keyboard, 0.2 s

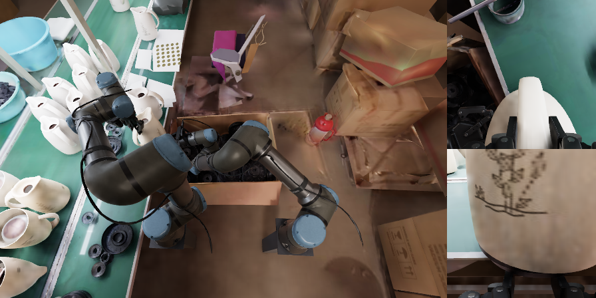R -355 1094 617, -94 35 4, 4 0 100, 40. L -442 889 577, 2 99 -12, -92 6 38, 34. Camera 1088, -1 88 47, 100 1 0

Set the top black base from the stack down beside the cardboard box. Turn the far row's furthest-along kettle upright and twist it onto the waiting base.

R> x1 L> a3 f5 s7 i2 l1 x29
